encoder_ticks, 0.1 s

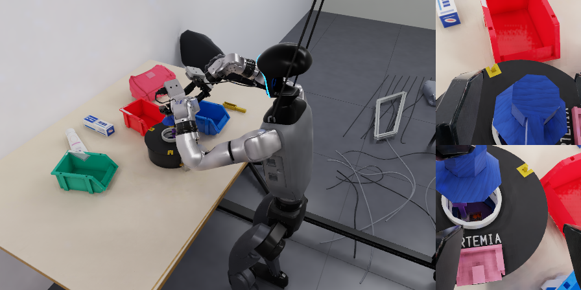R joints -84 -54 39 5 58 62 29, 378 -44 192, 48 64 -60, 83 -55 9, 59. L joints -73 32 -13 -3 -93 74 54, 390 45 207, 81 -34 -48, -40 -92 -2, 56. Camera -285 827 881, 40 -66 -64, -85 -52 0
1094,1430,2490,2100,2707,2750,2375,59,1219,2412,1904,2012,991,2889,2662,56

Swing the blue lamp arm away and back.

1073,1444,2494,2107,2701,2759,2371,60,1222,2412,1903,2009,999,2887,2637,56
